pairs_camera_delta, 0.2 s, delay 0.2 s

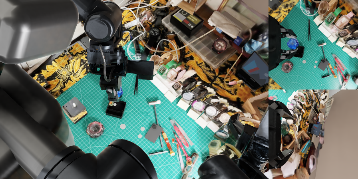R 337 94 918, 36 -39 84, 89 41 -19, 107. L -59 7 1069, 8 47 88, -12 88 -46, 47. Camera 1011, 0 -46 -89

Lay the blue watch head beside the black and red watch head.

L: position x=-1 y=+44 z=-23 rotation rx=-0.2 ry=+0.2 rz=-0.1 grip=-45
